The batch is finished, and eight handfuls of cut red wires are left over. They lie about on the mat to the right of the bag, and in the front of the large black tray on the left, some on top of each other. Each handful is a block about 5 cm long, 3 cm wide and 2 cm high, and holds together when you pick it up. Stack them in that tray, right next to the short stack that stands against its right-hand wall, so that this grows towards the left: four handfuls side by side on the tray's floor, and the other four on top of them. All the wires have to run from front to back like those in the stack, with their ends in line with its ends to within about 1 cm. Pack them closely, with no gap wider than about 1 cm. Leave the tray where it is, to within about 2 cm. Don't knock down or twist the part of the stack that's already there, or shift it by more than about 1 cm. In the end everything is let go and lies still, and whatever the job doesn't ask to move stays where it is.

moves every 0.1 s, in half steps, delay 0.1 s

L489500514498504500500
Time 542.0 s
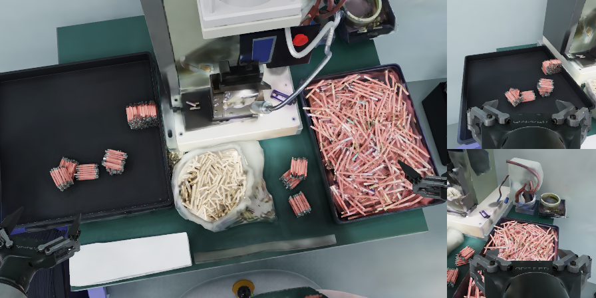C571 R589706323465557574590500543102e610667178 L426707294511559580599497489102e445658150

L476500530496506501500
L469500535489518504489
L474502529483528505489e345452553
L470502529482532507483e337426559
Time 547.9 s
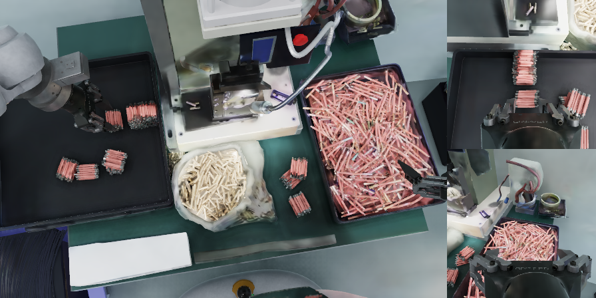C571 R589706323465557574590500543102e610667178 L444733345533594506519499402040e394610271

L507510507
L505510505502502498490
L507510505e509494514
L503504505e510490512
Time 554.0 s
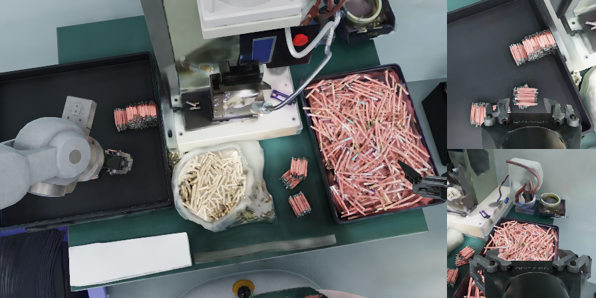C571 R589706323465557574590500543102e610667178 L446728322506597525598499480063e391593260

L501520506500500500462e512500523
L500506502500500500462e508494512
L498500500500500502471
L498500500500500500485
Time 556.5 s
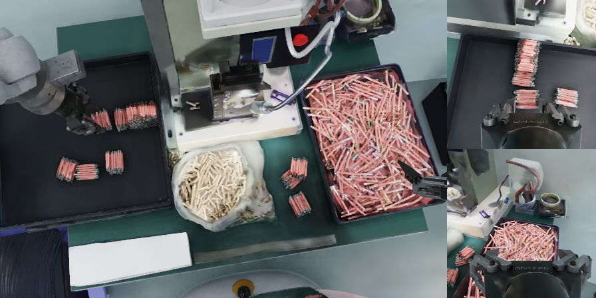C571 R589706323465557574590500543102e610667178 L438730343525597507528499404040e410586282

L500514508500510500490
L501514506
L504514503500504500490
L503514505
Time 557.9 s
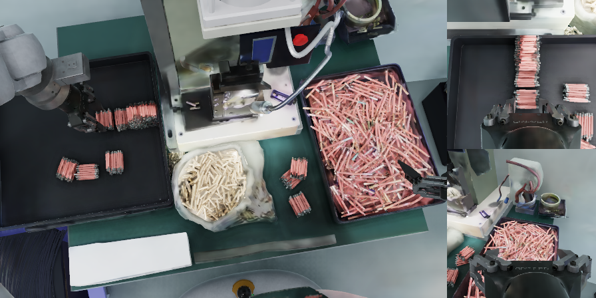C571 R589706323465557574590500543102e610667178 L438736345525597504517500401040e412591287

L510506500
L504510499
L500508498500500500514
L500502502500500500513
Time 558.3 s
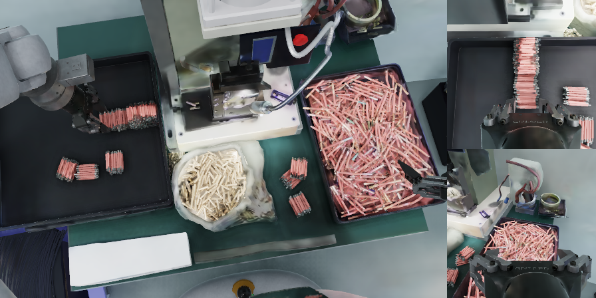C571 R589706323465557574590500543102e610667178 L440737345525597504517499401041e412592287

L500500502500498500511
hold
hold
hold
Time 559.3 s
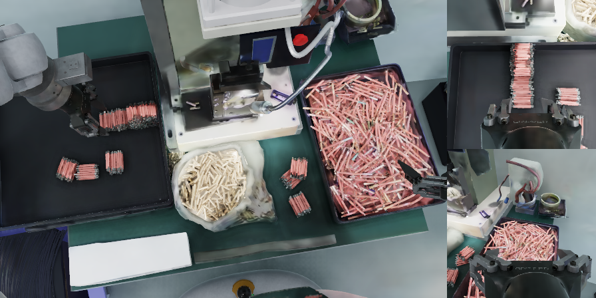C571 R589706323465557574590500543102e610667178 L440731342525597504517500401055e411587284

L510492441498504500507
L509498457e480494476
L505498466500502500500e480498476
L506498471500504498500
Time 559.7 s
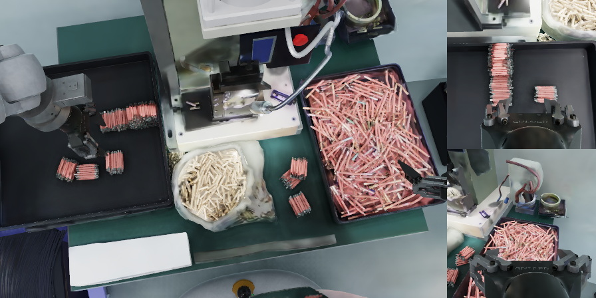C571 R589706323465557574590500543102e610667178 L441730332525597503515499401063e407584278

L506498471
L503500476
L502498480
L501500484
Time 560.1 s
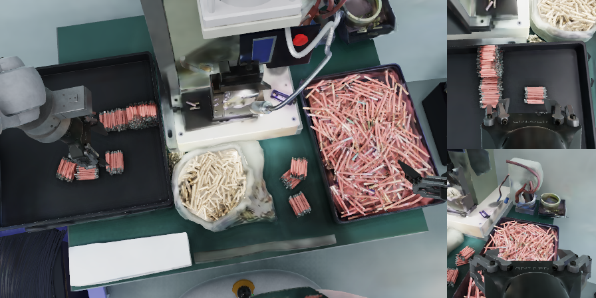C571 R589706323465557574590500543102e610667178 L443729327526597503513499401063e405583275

L499500485502502500500
L499500485
L501498486
L502498488
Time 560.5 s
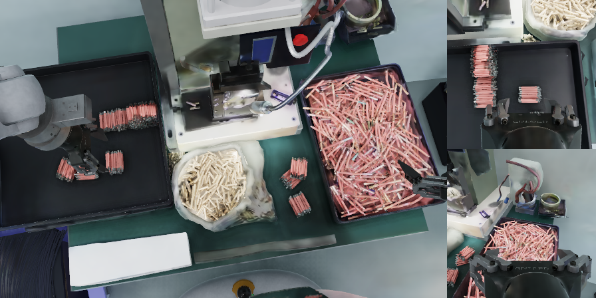C571 R589706323465557574590500543102e610667178 L443729324526597503512500401063e404582274

L499500494
L498500498
hold
hold
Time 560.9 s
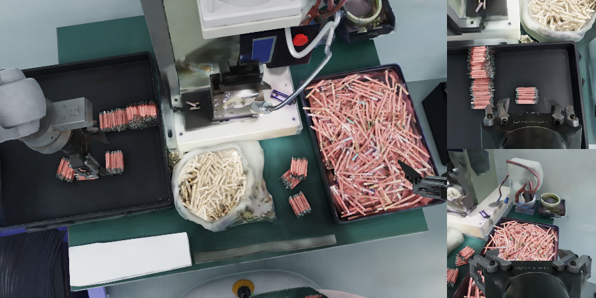C571 R589706323465557574590500543102e610667178 L443729323526596503512500401063e404582274

hold
L502518500
L506538499500502500500
L509542498498502500496
L510534502
L507518505500500500462
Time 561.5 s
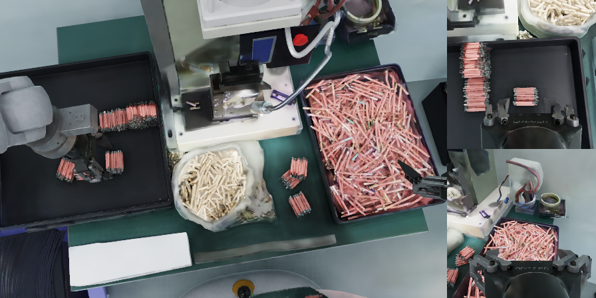C571 R589706323465557574590500543102e610667178 L444735322526597503512499401062e404585276

L504506501500500500464
L503500505500502500474
L502500502500502500485
L502500502500500500485
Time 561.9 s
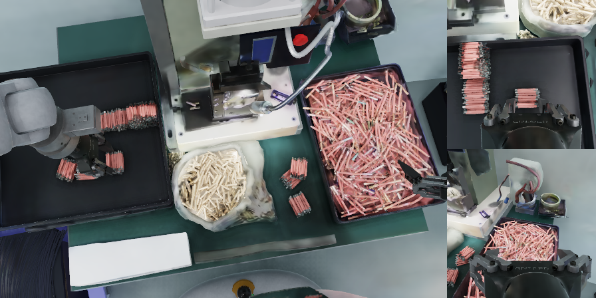C571 R589706323465557574590500543102e610667178 L444737323526597502511499401040e405586278

L502500500500500500485
L493478507
L481456513
L471454531502496500490
L463468542e489496484
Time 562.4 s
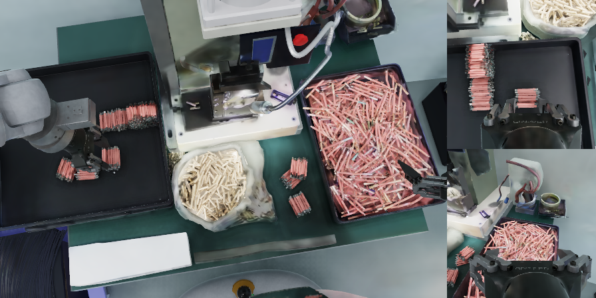C571 R589706323465557574590500543102e610667178 L442732325526597502511499401040e405584276

L459484553500496500490e492512498
L460492566502494500490
L465498554
L473504546502496500490
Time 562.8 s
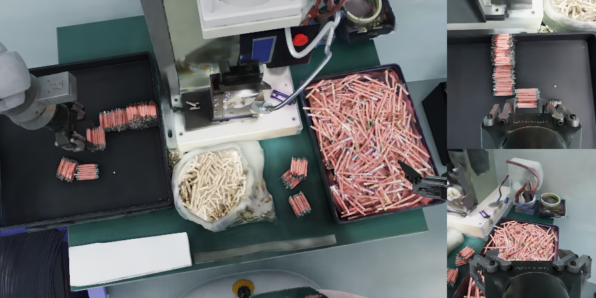C571 R589706323465557574590500543102e610667178 L435729334525597503514499401040e404586276

L480512537
L484514531
L489508522
L493510515
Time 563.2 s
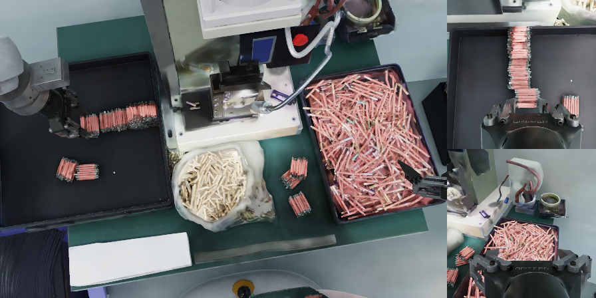C571 R589706323465557574590500543102e610667178 L431731341525597504516500401040e405589279

L500514508500498500490
L501514506
L501512506
L498512508
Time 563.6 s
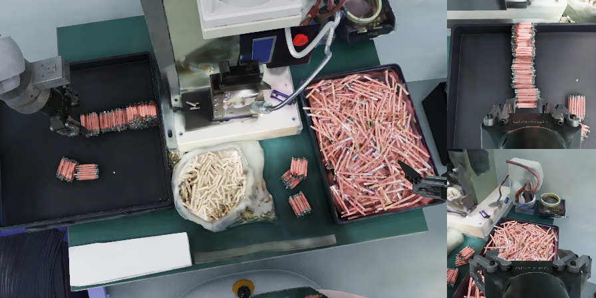C571 R589706323465557574590500543102e610667178 L431733342525597504517500401040e406591281

L501512506
L500510508
L501506506
L501502504
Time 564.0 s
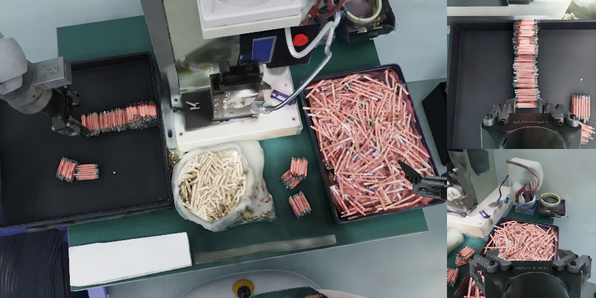C571 R589706323465557574590500543102e610667178 L431736343525597504517500401040e407593282

hold
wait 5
L504502501
L508502502
L506504501
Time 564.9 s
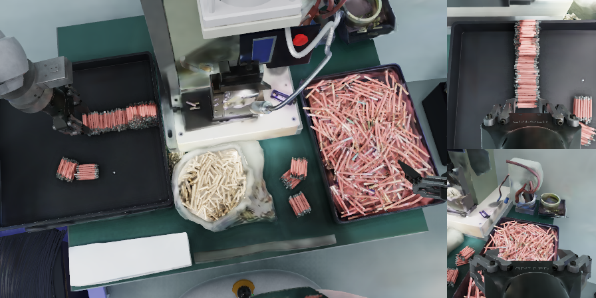C571 R589706323465557574590500543102e610667178 L431736344525597504517500401040e407593283

L500508500
L498506498498500500514
L498502500498500500513
L500500500500500500511
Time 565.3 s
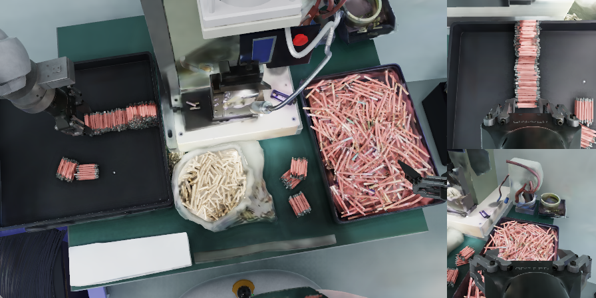C571 R589706323465557574590500543102e610667178 L432737344526597504517500401045e407594284

hold
hold
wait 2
L488480487500504500500
L478458479500508500500
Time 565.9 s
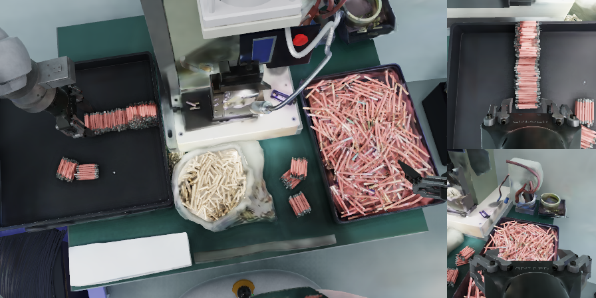C571 R589706323465557574590500543102e610667178 L432736344526597504516500401052e407594283

L472460466500516500507
L473472454500524500507
L472488437498528500511
L473494440500528500507
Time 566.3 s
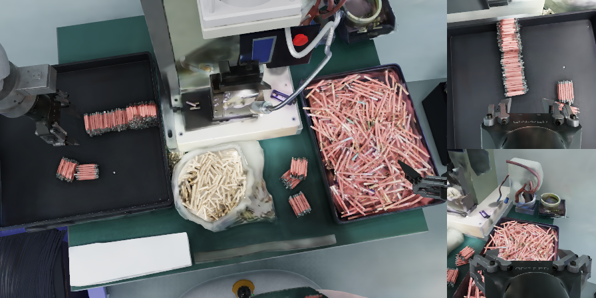C571 R589706323465557574590500543102e610667178 L426730336526597501502500400058e404588277

L478498447498524500505
L487498471500512500500e484500478
L488498477500510500500e484502480
L491498474500512498500
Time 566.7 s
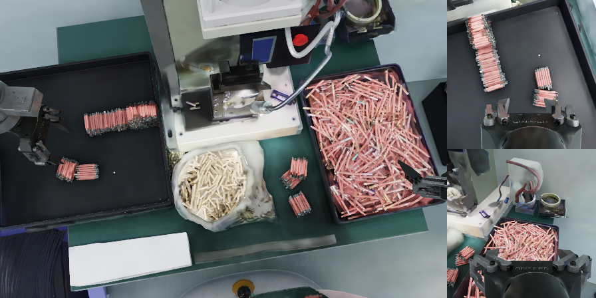C571 R589706323465557574590500543102e610667178 L422730328525597497488500401064e401587272

L491498476500512498500
L490500478500510500500
L493498484500508500500
L494498487500506500500
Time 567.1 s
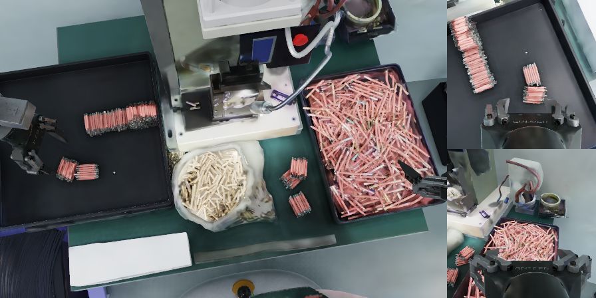C571 R589706323465557574590500543102e610667178 L420729323525597494480500402064e399586270

L494500489500506500500
L496500489
L494498489500506500500
L494498491
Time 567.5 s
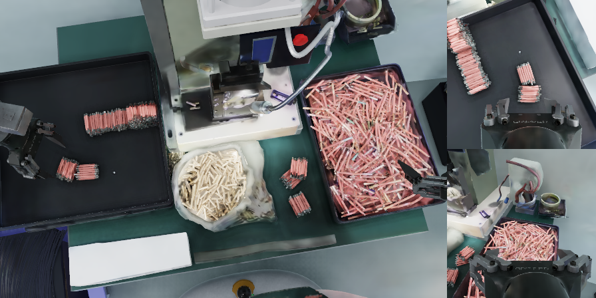C571 R589706323465557574590500543102e610667178 L419729320525597493476499403064e398586269

L499500496
hold
hold
hold
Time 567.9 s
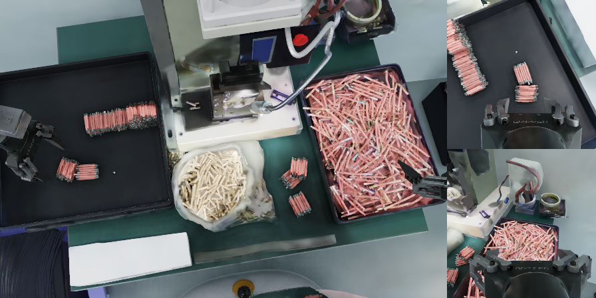C571 R589706323465557574590500543102e610667178 L418729320525597493475499403064e398586268

hold
L505518497
L511536494
L514542491498500500495
L513534496500500500495
L504518503502500500461
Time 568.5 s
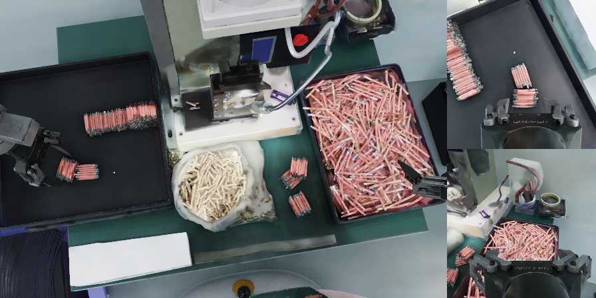C571 R589706323465557574590500543102e610667178 L420735318525596493475499403062e398589270

L500506500500500500464
L500500502500500500474
L500500502500500500485
L500500500500500500485
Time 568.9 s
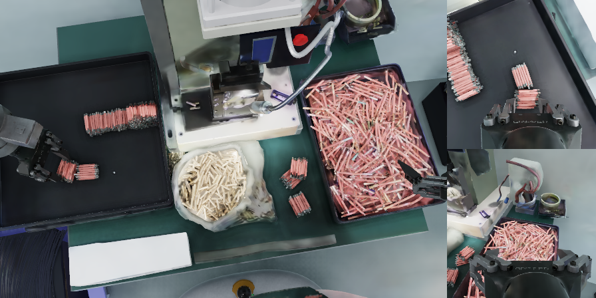C571 R589706323465557574590500543102e610667178 L420737318525597493475500403040e399589271

L500500500500500500485
L498484512500498500490
L495468524500494500490
L497468548502482500490
L502478562502470500490
L504490564500466502490
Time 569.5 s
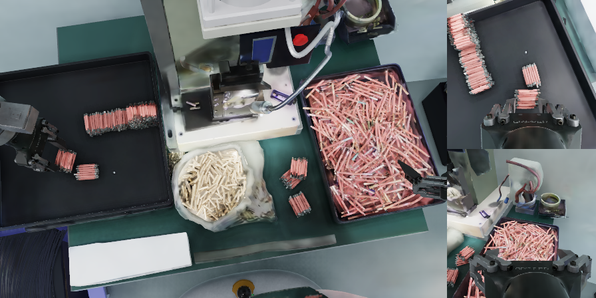C571 R589706323465557574590500543102e610667178 L421732324526596496485500401040e399589271

L503498558500468502490
L500500539500482500490e499516506
L500502531500484500490e497516505
L502506531500480500490
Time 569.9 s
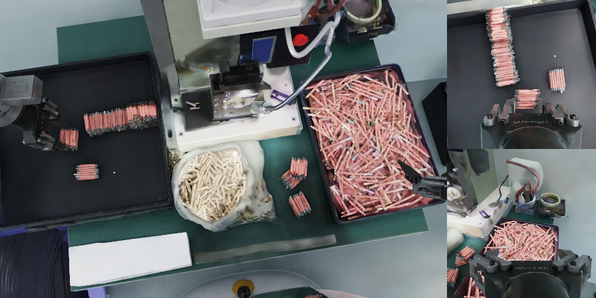C571 R589706323465557574590500543102e610667178 L422732334526596500503500400040e400591274

L504506531500482502490
L504504529500486502490
L503502517502494500490
L500506510
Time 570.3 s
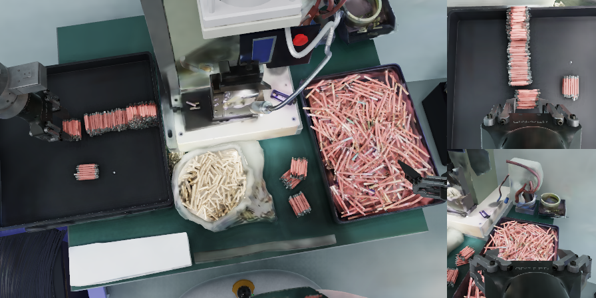C571 R589706323465557574590500543102e610667178 L422733339526597503514499401040e401593276

L502510509500498500490
L502512509
L504508511
L502508511500498500490
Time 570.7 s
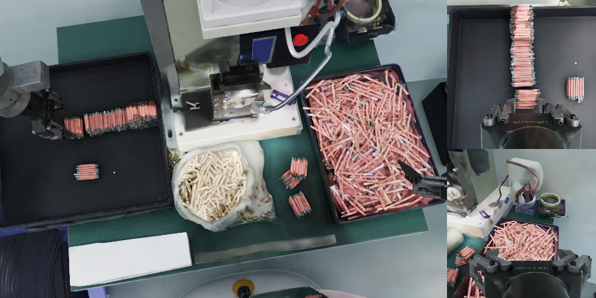C571 R589706323465557574590500543102e610667178 L423734341526597503515499401040e402594278

L504508511
L502506509
L501504504
hold
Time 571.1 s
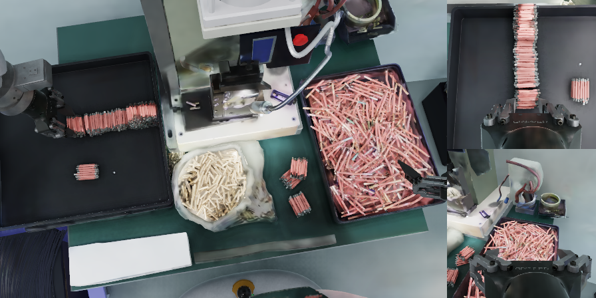C571 R589706323465557574590500543102e610667178 L423736342526597503516499401040e403596279

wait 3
L507500505
L513500507
L509504504
L502506500
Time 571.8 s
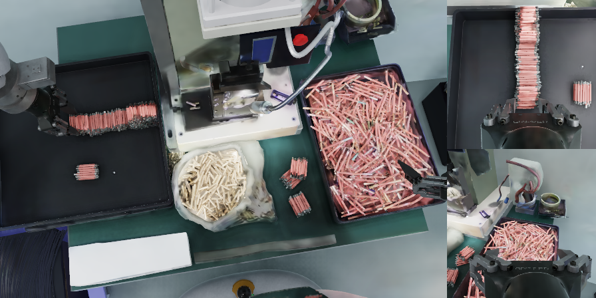C571 R589706323465557574590500543102e610667178 L425736343526597504516500401040e403596280

L500506498500498500514
L500502502500498500513
L500500500500500500511
hold
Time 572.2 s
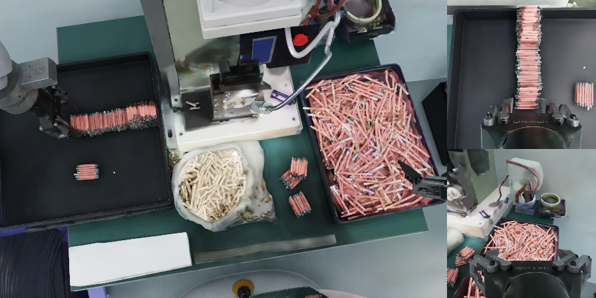C571 R589706323465557574590500543102e610667178 L425737344526596504517500401050e403596280

hold
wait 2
L498484491500498500500
L494468487500496500500
L495468483500480500500
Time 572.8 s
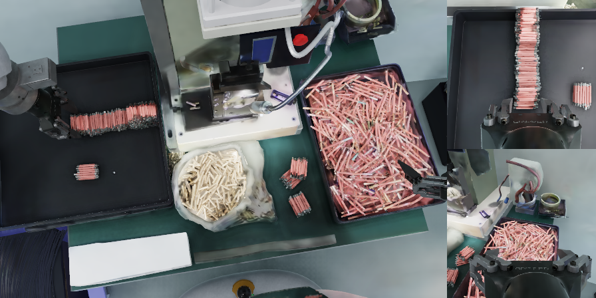C571 R589706323465557574590500543102e610667178 L425735343526596504518500402052e402595279

L500480478500466500500
L506488471498460500505
L510488469498460500505
L512490472500462500505
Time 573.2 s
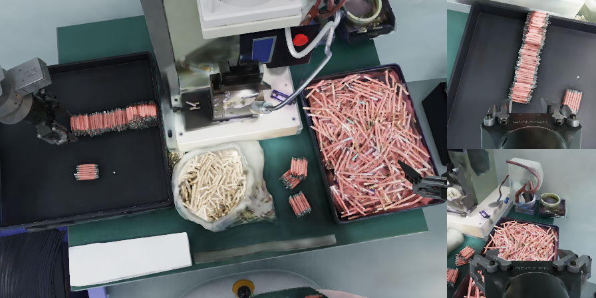C571 R589706323465557574590500543102e610667178 L424731339523597510541500409054e398591271

L512494470500462498500e467506449
L513498468498462498500e469510449
L514496470500460498500
L516494473500462500505
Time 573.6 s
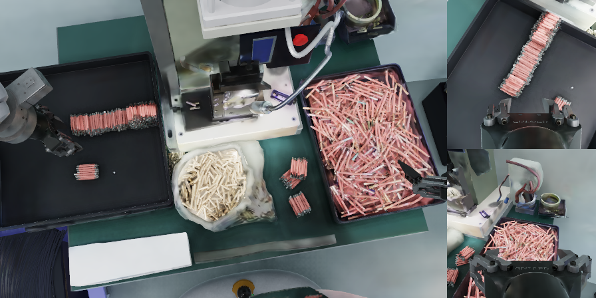C571 R589706323465557574590500543102e610667178 L425730333519597517566500425057e392592261

L516498469500462498505e489496471
L516498473500462498506e494490478
L510500469500462500500
L513500468498462500500
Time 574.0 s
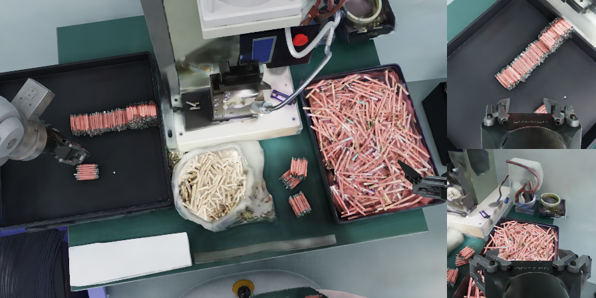C571 R589706323465557574590500543102e610667178 L427729328514597522585500447063e389591255

L514500468498462500500e498490489
L515496474500462500500e506480499
L512498472500464500500
L512500470500466500500
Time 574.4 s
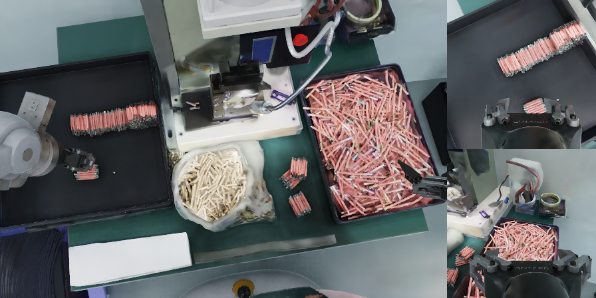C571 R589706323465557574590500543102e610667178 L429729323507597525596500474064e388591252

L509500475500470500500
L511498484500478498500e505490505
L508500491500488498500e508484510
L502500492500490502500
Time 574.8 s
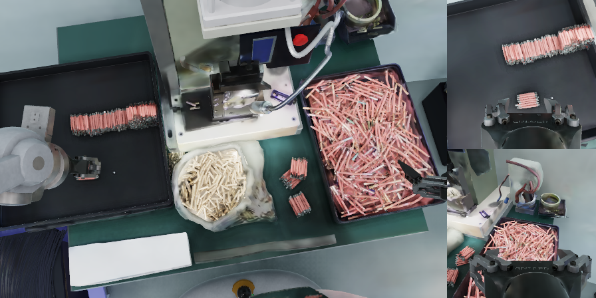C571 R589706323465557574590500543102e610667178 L431729319503597526600499493064e388591251

L500500488500484502500
L505498487500482500500
L507500485500482498500
L506500489500486500500
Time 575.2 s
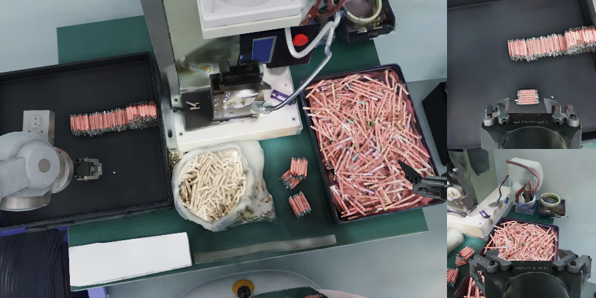C571 R589706323465557574590500543102e610667178 L431729317499597526600500504064e388590251

L505502493
hold
hold
hold
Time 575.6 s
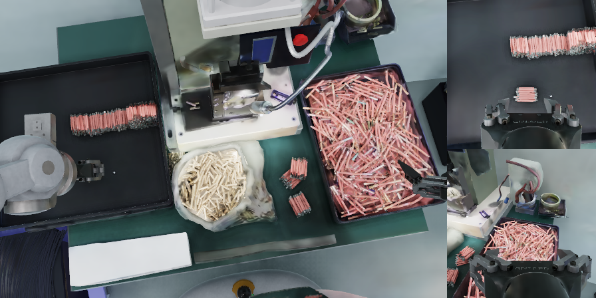C571 R589706323465557574590500543102e610667178 L431729316498597526600500508064e388591252

hold
L501518504
L500536510500502500500
L498540512500502500495
L496534511500500500495
L496518507500500500462
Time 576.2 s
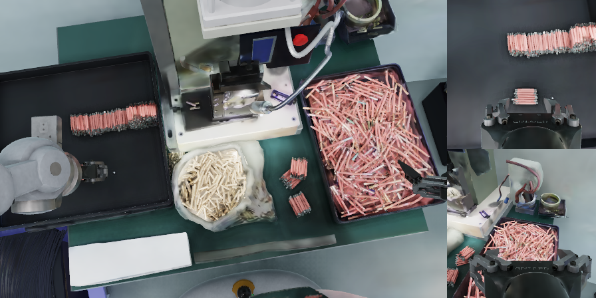C571 R589706323465557574590500543102e610667178 L432735317498597525600500508062e389593257

L495506505500500500464
L499500504502500500474
L500500502502500500484
L500500502500500500485
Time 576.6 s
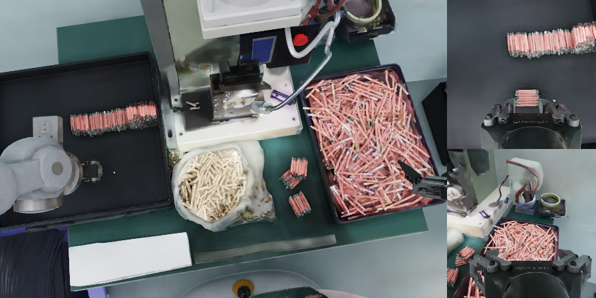C571 R589706323465557574590500543102e610667178 L431737318498597526600500508041e390594258

L498500500500500500485
L500480498500504500490
L503462496500508500490
L507460504500520498490
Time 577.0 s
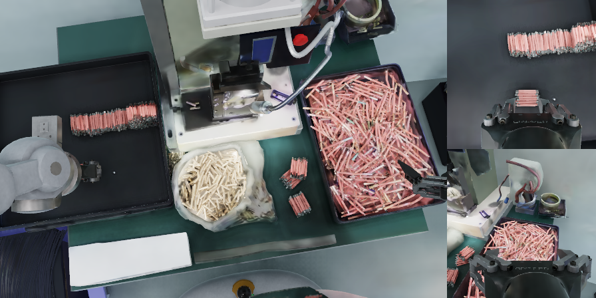C571 R589706323465557574590500543102e610667178 L431735317498597525600500506040e389593257

L511468508500532498490
L509476514500536500490
L508478522502536500490
L507482528502536500490
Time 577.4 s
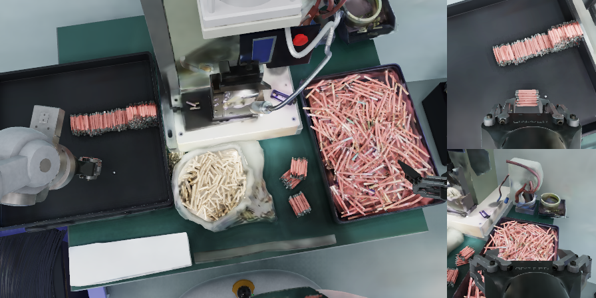C571 R589706323465557574590500543102e610667178 L434729319505597525598499482040e390589254

L506488530500538500490
L508492532500538502490e536464546
L507494534502538502490e544462554
L506496534502540502490
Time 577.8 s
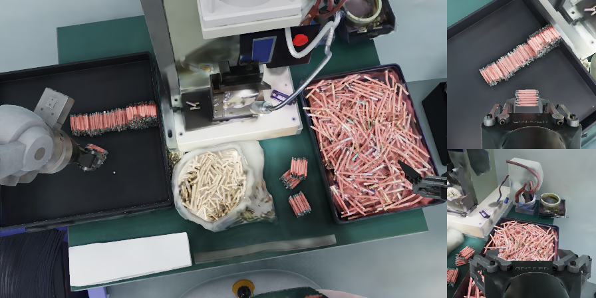C571 R589706323465557574590500543102e610667178 L437727324513597523589499455040e394584260

L503498535500538500490
L507500536500538500490
L507498536502538500490e536490544
L509498536502538500490e535492542
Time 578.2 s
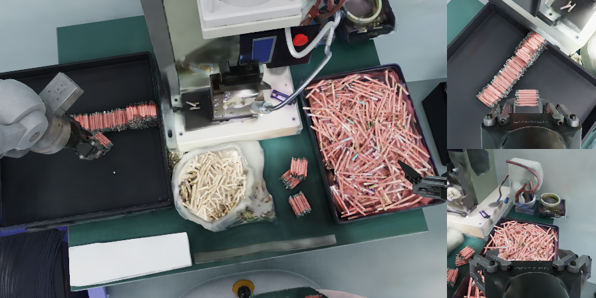C571 R589706323465557574590500543102e610667178 L439726331519597518573499431040e401581268

L506500534500538502490
L507502534500538502490
L511500539502538500490
L509502535502538500490
